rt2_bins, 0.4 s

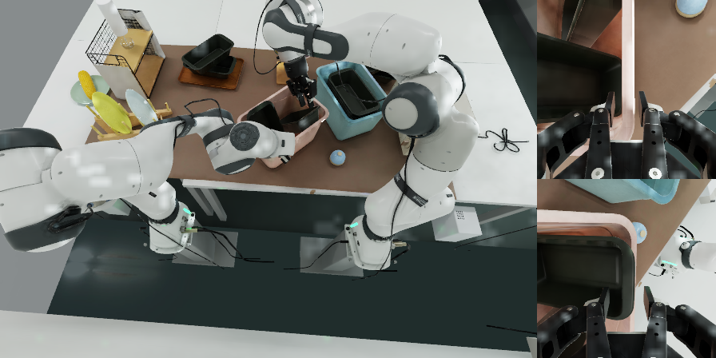R 368 -107 234, -40 -39 -83, -59 -58 56, 44. L 208 -24 168, 44 -27 -86, -71 -69 -14, 30. Camera -272 -10 951, 41 3 -91, 8 -100 1

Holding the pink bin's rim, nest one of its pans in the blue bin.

0 128 128 128 128 128 128 126 128 128 127 128 128 127 255
